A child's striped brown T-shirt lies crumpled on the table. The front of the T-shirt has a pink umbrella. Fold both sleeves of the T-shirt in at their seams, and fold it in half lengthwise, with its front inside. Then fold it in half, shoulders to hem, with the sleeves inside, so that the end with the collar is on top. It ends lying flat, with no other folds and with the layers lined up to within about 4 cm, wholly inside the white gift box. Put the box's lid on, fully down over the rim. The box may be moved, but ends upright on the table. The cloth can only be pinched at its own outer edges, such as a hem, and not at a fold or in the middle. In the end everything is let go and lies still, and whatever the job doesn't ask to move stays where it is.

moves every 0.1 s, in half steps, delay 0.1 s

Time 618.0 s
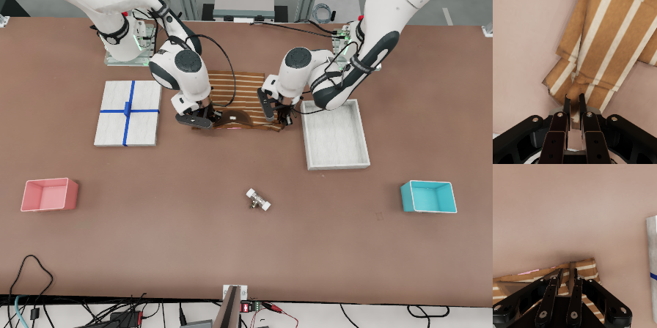C572 R461728366499600500402499521027e389582414 L535730370500600499469501595012e612583405

hold
hold
hold
hold
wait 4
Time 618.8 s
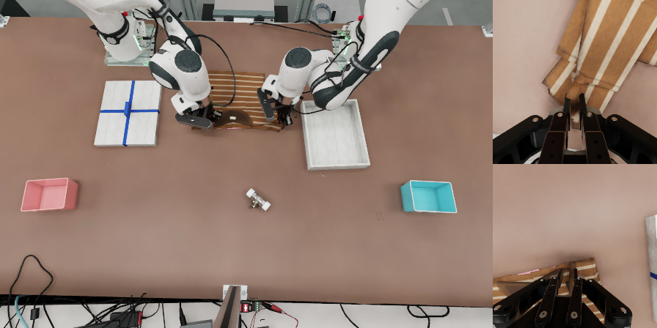C572 R461728367499600500402499522027e389582414 L535730370500600499469501595012e612583405

hold
hold
hold
hold
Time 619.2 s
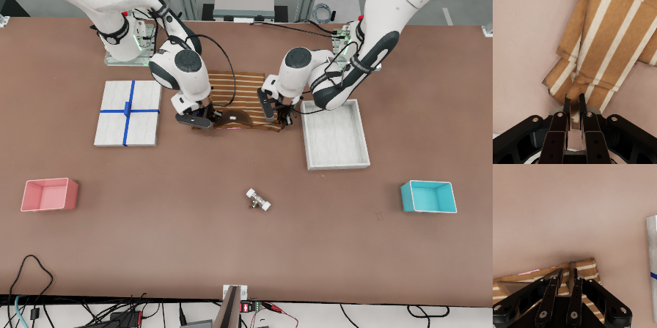C572 R461728366500600500402500522027e389582414 L535730370500600499469501595012e612583405

hold
hold
hold
hold
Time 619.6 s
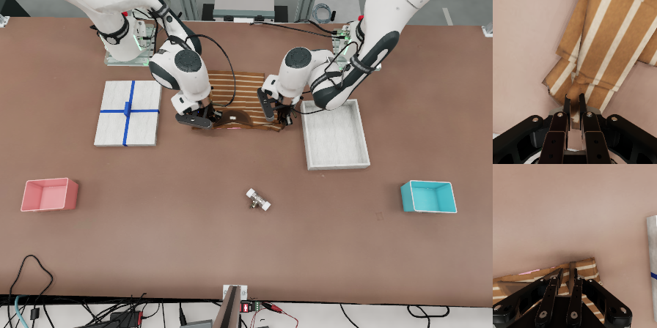C572 R461728366500600500402500522027e389582414 L535730370500600499469501595012e612583405

hold
hold
hold
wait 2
R500500500500500500472
